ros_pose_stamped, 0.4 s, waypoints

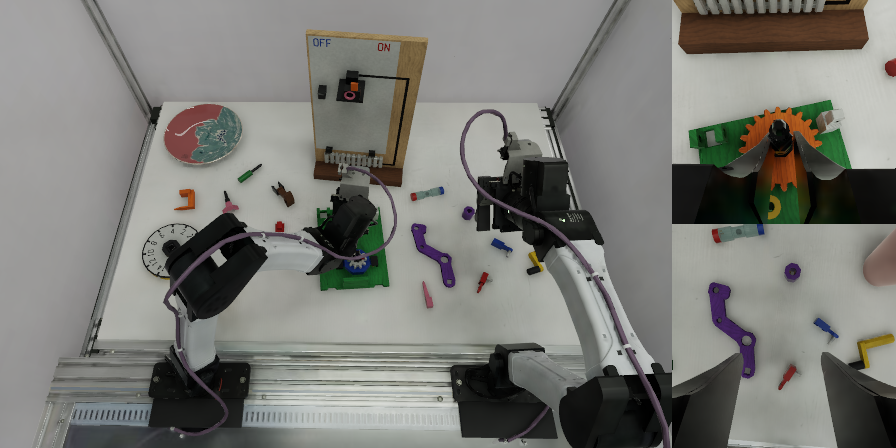R 291 -287 201, 70 7 -71, 10 -100 0, 69. L 374 -7 74, 90 -15 -41, -16 -99 2, 16. Camera -169 18 962, 49 2 -87, 1 -100 -1
right_pose: {position: {x: 0.2910, y: -0.2867, z: 0.2009}, orientation: {x: -0.925, y: -0.045, z: -0.378, w: 0.019}}
right_gripper: {position: 0.0693}
left_pose: {position: {x: 0.3742, y: -0.0067, z: 0.0740}, orientation: {x: 0.838, y: -0.064, z: 0.540, w: 0.050}}
left_gripper: {position: 0.0164}

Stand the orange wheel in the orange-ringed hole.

right_pose: {position: {x: 0.2910, y: -0.2866, z: 0.2010}, orientation: {x: -0.925, y: -0.045, z: -0.378, w: 0.019}}
right_gripper: {position: 0.0694}
left_pose: {position: {x: 0.3744, y: -0.0071, z: 0.0687}, orientation: {x: 0.838, y: -0.065, z: 0.539, w: 0.048}}
left_gripper: {position: 0.0000}
